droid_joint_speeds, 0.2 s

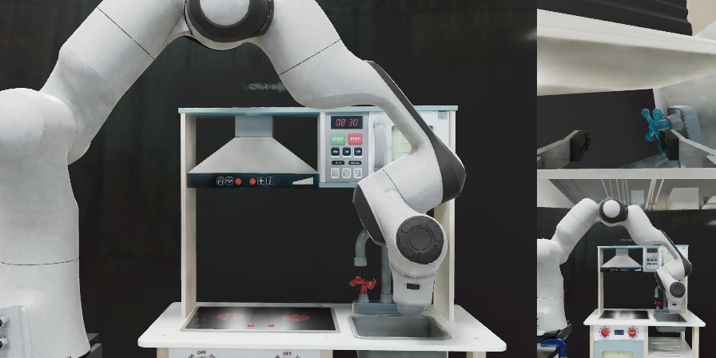R joints 3 42 9 -107 94 116 -10, 600 272 103, 13 96 -26, -9 -25 -96, 73. Camera 389 -884 282, -5 100 -2, 100 5 0

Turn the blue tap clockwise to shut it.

[0.03, 0.00, 0.03, 0.00, -0.06, -0.02, 0.22, 0.05]
